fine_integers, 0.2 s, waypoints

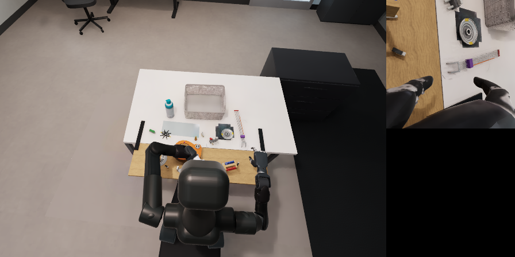R 428 -323 176, 61 33 -72, 78 -6 63, 50, tips -17 87 169, -16 157 178, -33 104 137, -39 104 115, -53 104 115. L 324 -87 96, 29 -51 -81, -91 -41 -7, 35, tips 42 105 149, 42 165 146, 50 116 106, 63 116 91, 86 113 82. Camera -88 29 1286, 52 3 -86, 8 -100 2
42800,-32250,17621,18643,19745,10344,5047,-1705,8674,16897,-1612,15725,17790,-3339,10440,13673,-3892,10423,11528,-5346,10394,11470,32375,-8691,9647,22924,-15170,7938,3458,4165,10508,14864,4176,16546,14584,4988,11632,10634,6259,11565,9112,8561,11332,8201

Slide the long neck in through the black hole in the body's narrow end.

42840,-32306,17645,18613,19721,10295,5546,-1702,8734,16886,-1612,15704,17791,-3339,10440,13672,-3892,10423,11528,-5346,10394,11470,33025,-7554,11104,23291,-11190,6932,1691,4164,10497,14868,4176,16547,14584,4988,11632,10633,6259,11565,9111,8558,11333,8197
